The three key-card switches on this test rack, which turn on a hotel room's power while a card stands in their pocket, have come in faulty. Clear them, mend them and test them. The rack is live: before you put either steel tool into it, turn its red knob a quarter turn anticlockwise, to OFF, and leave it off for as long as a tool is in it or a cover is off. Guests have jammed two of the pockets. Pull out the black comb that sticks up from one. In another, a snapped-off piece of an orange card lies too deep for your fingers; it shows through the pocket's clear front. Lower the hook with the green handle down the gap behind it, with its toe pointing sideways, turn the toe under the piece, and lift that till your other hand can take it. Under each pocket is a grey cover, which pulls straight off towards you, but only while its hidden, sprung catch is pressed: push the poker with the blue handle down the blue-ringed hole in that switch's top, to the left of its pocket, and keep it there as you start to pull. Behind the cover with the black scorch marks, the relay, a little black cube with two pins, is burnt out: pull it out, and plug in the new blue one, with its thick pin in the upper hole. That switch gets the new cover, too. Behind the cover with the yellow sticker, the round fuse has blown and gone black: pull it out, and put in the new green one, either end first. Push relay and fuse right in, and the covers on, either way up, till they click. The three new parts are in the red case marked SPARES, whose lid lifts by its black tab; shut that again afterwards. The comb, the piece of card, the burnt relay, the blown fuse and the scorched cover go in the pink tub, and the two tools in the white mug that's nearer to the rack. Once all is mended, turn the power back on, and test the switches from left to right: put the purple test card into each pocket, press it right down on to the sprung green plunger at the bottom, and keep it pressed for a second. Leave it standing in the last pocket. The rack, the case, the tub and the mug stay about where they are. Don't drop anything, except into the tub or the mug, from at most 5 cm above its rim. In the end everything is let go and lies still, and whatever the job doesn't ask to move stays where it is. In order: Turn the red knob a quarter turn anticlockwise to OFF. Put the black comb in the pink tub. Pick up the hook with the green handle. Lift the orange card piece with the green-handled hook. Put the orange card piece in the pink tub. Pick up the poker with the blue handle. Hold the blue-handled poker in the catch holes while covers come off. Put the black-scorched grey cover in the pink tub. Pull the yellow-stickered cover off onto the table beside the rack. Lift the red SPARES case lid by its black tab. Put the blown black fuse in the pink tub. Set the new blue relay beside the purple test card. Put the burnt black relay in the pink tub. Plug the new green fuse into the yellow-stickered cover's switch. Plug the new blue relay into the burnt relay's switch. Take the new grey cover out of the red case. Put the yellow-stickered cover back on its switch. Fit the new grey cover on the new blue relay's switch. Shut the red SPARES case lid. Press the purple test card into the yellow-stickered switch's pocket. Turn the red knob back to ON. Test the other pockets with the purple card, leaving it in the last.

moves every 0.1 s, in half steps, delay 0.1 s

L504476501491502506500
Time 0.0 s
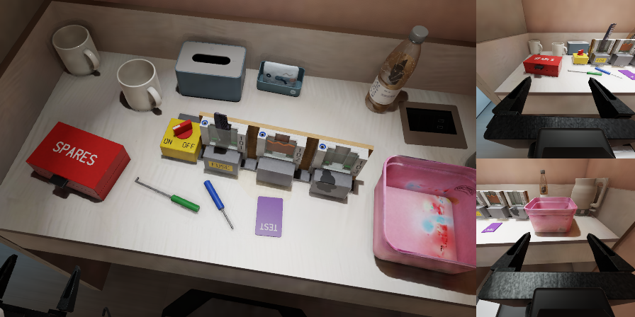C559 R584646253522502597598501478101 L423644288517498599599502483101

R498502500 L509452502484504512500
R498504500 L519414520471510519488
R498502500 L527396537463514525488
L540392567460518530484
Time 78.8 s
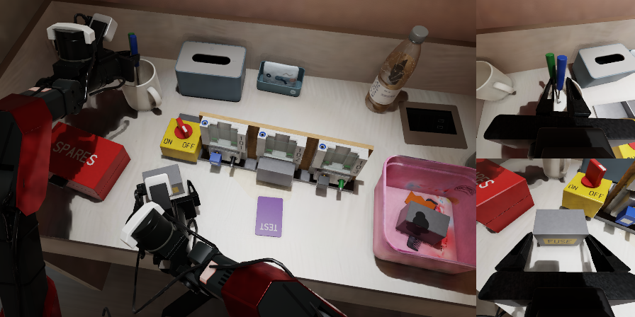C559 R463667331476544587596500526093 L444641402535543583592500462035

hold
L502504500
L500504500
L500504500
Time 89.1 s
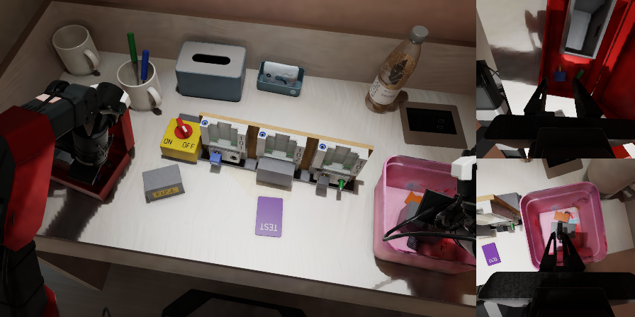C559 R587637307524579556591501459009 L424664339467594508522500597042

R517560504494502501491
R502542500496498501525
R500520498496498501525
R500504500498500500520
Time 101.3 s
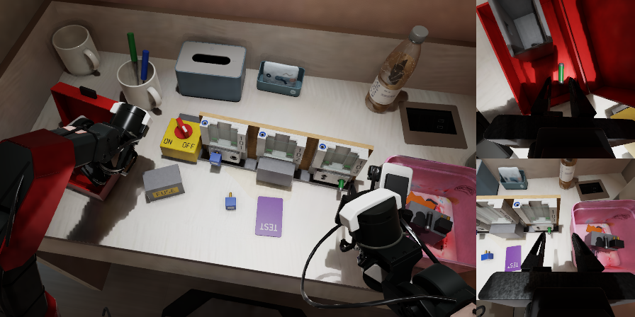C559 R554639316521553582597501475045 L429670347461584537569500573022

R353548521502480498500 L502504500498500500484
R357556520503480497500 L502504500498500500491
R361568513503480497500 L500504500498500500491
R364576504503482497500 L500504500498500500491
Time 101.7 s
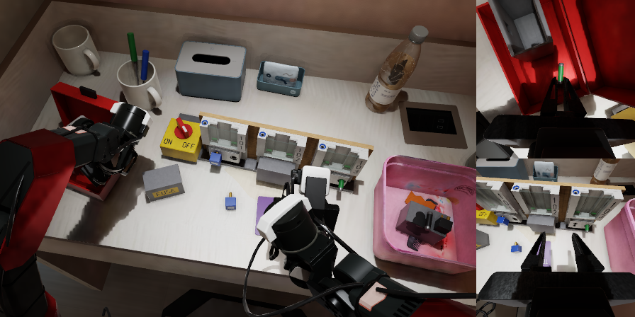C559 R524647320509549587599501489045 L429670347461584537569500573009

R371580492502484498500 L502504500
R376580485502484498500 L502504500
R406566482502488498500 L502480500
R431554483502490500500 L502458502
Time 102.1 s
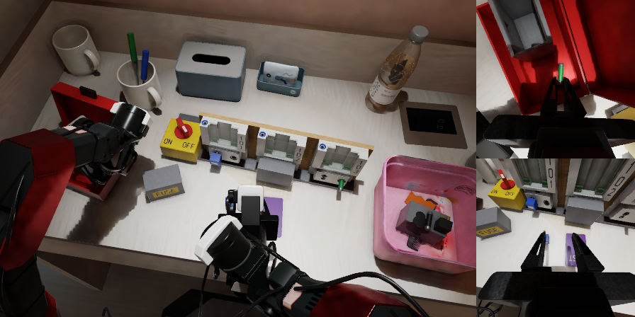C559 R504658319502547588600501498045 L429670347460584537568501573009

R465530490 L504446507504500499491
R487512495 L502446508
L501462504
R498496498 L501478504
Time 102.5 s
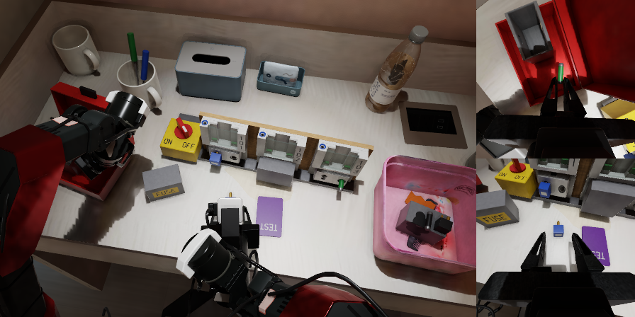C559 R498664318499547588600500501045 L429661347460584537568500573009

R498494498 L500492502
R498496498
hold
hold
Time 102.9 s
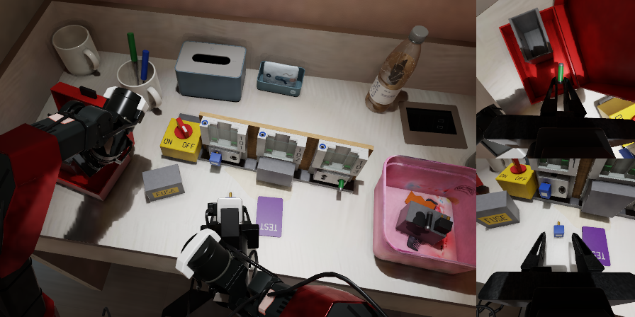C559 R498664318499547588600501501045 L429660347460584537568500573009

hold
R500508510500500500495
R501518520500500498495
R501526524
R505534521
R504530518
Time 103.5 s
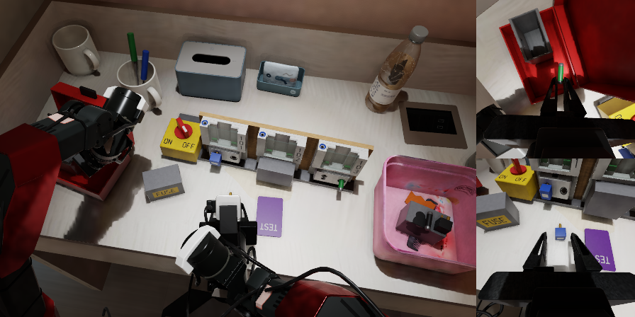C559 R497666320499546589600501501041 L429660347460584537568500573009

R503526514
R504518509
R503510505
R503506503500498500460
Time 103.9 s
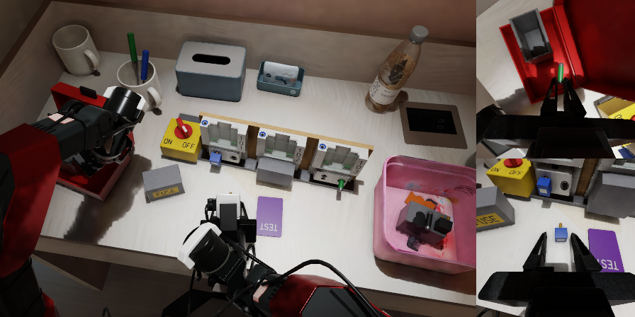C559 R497669322499546589600501501041 L429660347461584537568500573009

R503504503500498500460
R504506501500500498473
R504506501498500498479
R504506501498500498479
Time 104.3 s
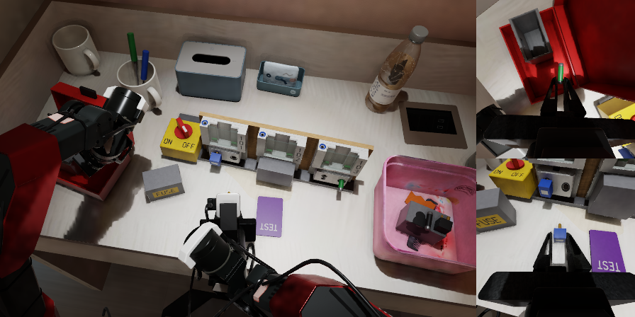C559 R496669323498545589600502502022 L429660347461584537568500573009

R504506501500500498479
R506488488
R505468478
R506462474
R501452475
R498464484
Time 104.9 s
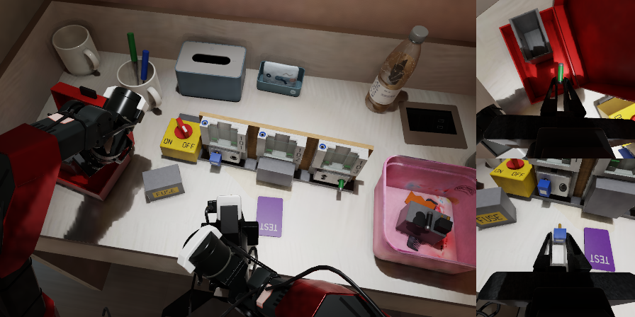C559 R498665319499547588600499501022 L429660347461584537568500573009

R498478490
R499490496
R502496498
hold
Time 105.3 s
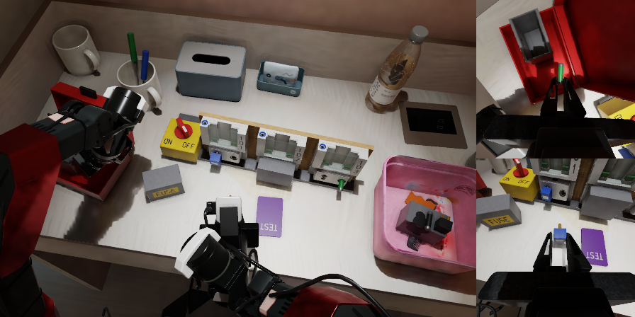C559 R497662318498546589600500502022 L429660347461584537568500573009

hold
hold
hold
hold
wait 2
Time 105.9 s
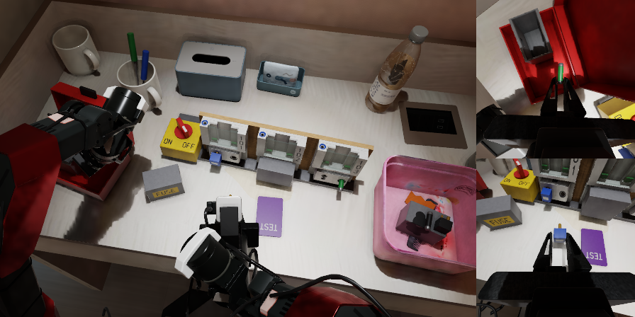C559 R497661318498546589600500502022 L429660347461584537568500573009

hold
R527500502500506500490 L525494494500508500491
R552502503500510500490 L551490490500516500491
R594502505498516500490 L594482481502528502491
R625502509500522500490 L619476475502536500491
R645500508500524500490 L638472469502542500491
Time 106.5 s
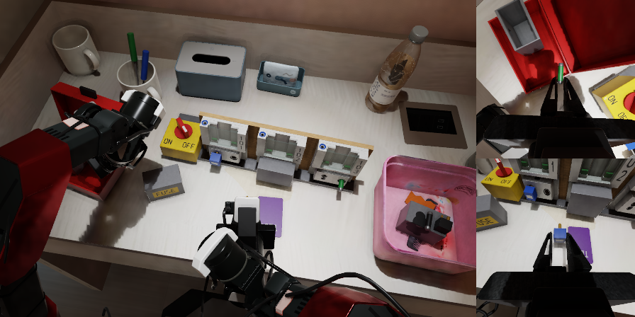C559 R512663318507547588600500493022 L443658344466584543579501561009

R649502507500524500490 L641470470504544499491
R637500506500524500490 L644478467504548499491
R620500506500520500490 L644486465502550500491
R574500518500512500490 L637514463500564500491
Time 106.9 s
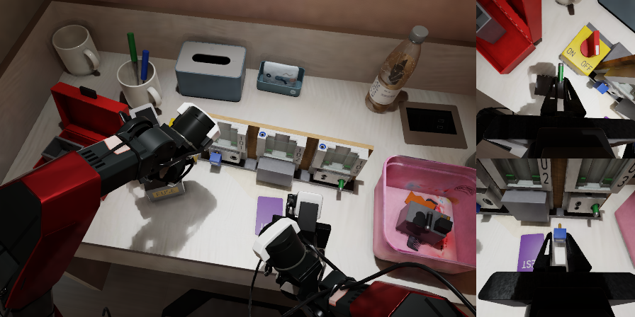C559 R535663319519546586598500479022 L467652339479583552593499538009

R544500531500506502490 L631534462502576500491
R518500533 L603548464502570502491
R510502526 L583550467502560502491
R505506515 L550532493500536500491
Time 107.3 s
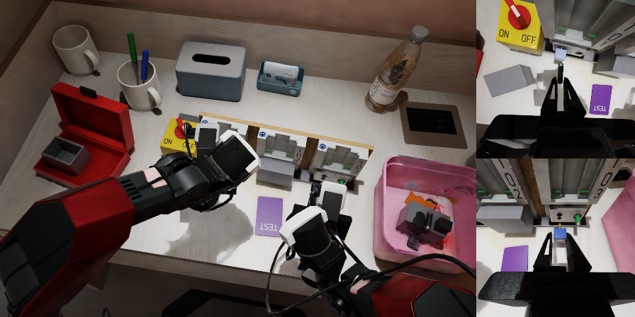C559 R543662324522546586597501475022 L491659333506582557599500490009

R504504507 L527518519500514500491
R501504504 L513506530
R501504504 L510504526
R501504504 L505500513
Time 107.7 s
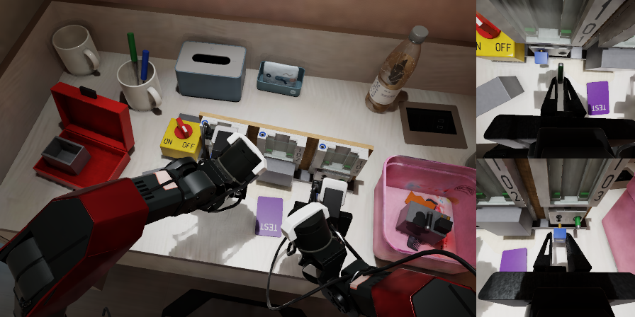C559 R544662325522546586597501475022 L496661335512582556598500479009

R501504504 L503500503
hold
hold
hold
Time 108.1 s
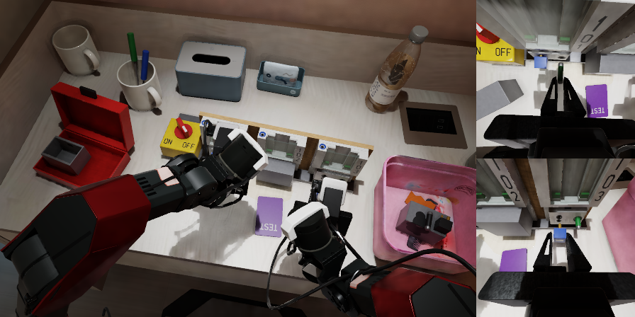C559 R544662325522546586597501475022 L497661336512581557598500479009

hold
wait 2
R501494504502498500490
R501490506504496499490
R501488506506496501490
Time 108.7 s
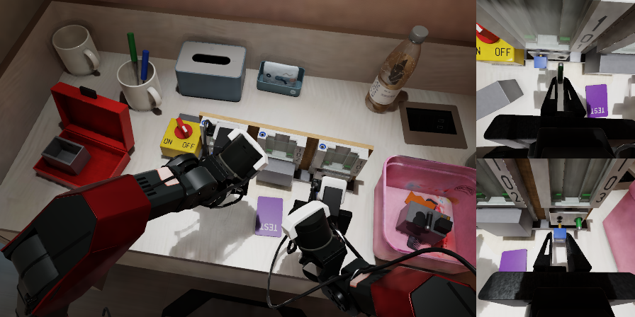C559 R544662326521545587597501476022 L497661336512581557598500479009

R504494507
R506498509
R507500511
R503500514
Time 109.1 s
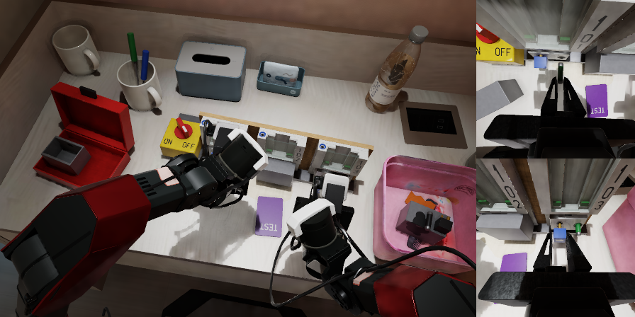C559 R544660328520543588597501477022 L497661336512582557598500479009

R502502510
R505500511
R503498514
R503498514
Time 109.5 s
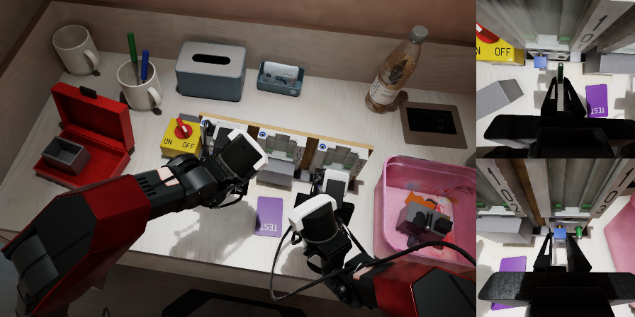C559 R545661330520544588597501478022 L497661336512582557598500479009

R505498513
R505498513
R505498515
R500500500500500500490
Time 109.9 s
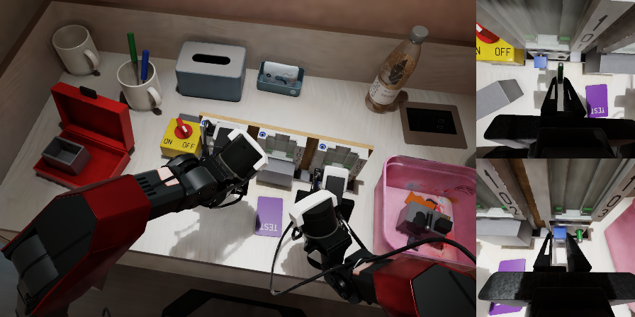C559 R545661331520544588598500478022 L497661336512582557598500479009

hold
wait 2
L501504506498502500491
L502506510496504499491
L501506512
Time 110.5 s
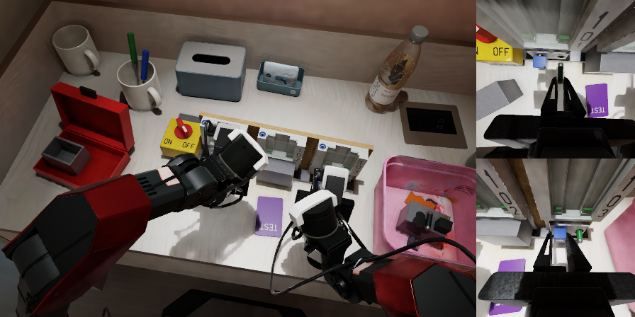C559 R545661331520544588598500478022 L497663336513583555597500477009

L501500514
L505496513500502500492
L505496515
L504496516
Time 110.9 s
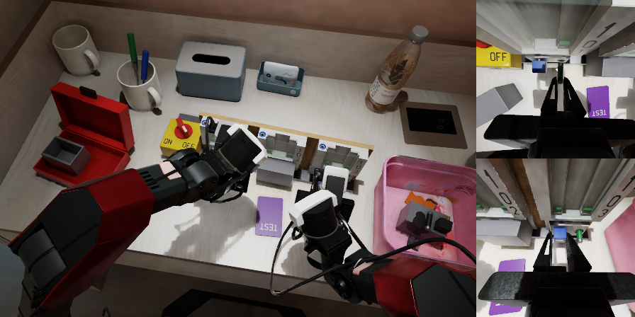C559 R545661331520544588598500478022 L498663338514583554597500476009

L504498516
L504498518
L504498520
L503500522
